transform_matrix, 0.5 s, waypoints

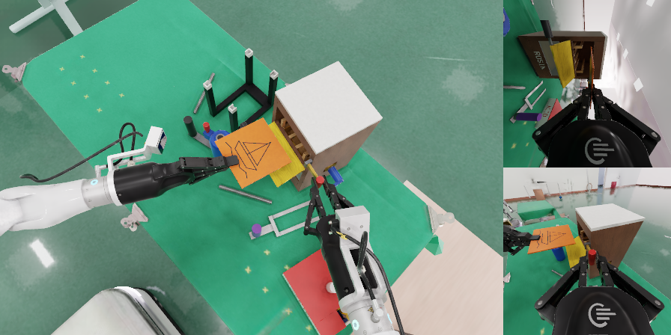R 547 -53 248, 53 77 -35, 83 -56 0, 17. L 453 104 242, 87 -49 -2, 2 -1 100, 3. Camera 307 -105 895, 24 25 -94, 72 -69 0
right matrix: 0.197 0.826 0.529 0.547 0.287 -0.564 0.774 -0.053 0.937 -0.001 -0.348 0.248; gripper: 0.017
left matrix: 0.491 0.021 0.871 0.453 0.871 -0.009 -0.491 0.104 -0.002 1.000 -0.022 0.242; gripper: 0.003

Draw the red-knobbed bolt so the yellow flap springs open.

right matrix: 0.199 0.820 0.536 0.547 0.278 -0.572 0.772 -0.053 0.940 -0.005 -0.342 0.248; gripper: 0.000
left matrix: 0.500 0.014 0.866 0.465 0.866 -0.005 -0.500 0.100 -0.003 1.000 -0.015 0.230; gripper: 0.000
